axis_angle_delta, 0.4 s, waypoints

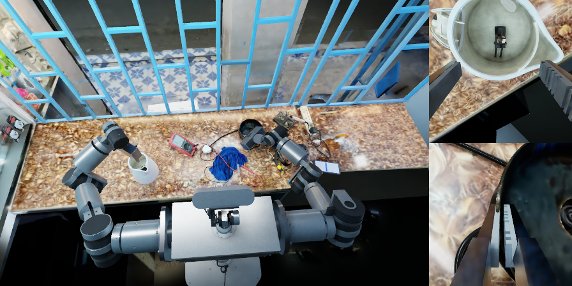R 602 -185 60, 55 29 -78, 64 -75 17, 3. L 421 433 233, -1 0 -100, -59 -81 0, 59. Camera -110 17 1332, 47 -1 -88, -6 -100 -2

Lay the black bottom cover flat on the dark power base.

right position: -0.1 -0.2 -1.0; rotation: -0.11 0.99 -0.12 0.5; gripper: 0.0
left position: 0.0 0.0 0.0; rotation: 0.36 0.37 -0.85 0.1; gripper: 5.8
